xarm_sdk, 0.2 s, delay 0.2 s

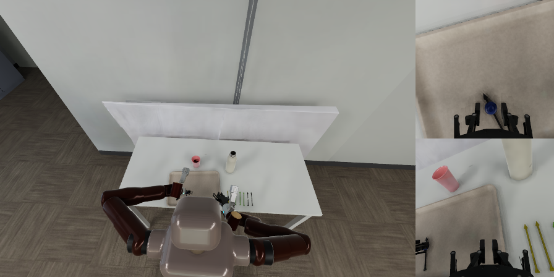R 354 -94 85, 79 27 -55, 5 -93 -38, 12. L 380 143 33, 37 -7 -93, -18 -98 0, 36. Camera -118 -35 1232, 63 4 -77, 7 -100 1
right.set_servo_cartesian([353.8, -94.2, 84.8, -145.8, -48.1, -23.6])
right.set_gripper_position(161)
left.set_servo_cartesian([380.0, 143.1, 32.7, 179.9, -22.3, -10.1])
left.set_gripper_position(460)

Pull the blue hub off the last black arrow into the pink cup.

right.set_servo_cartesian([353.9, -94.2, 84.9, -145.9, -48.1, -23.5])
right.set_gripper_position(153)
left.set_servo_cartesian([378.0, 142.1, 20.0, 179.8, -22.2, -10.1])
left.set_gripper_position(467)
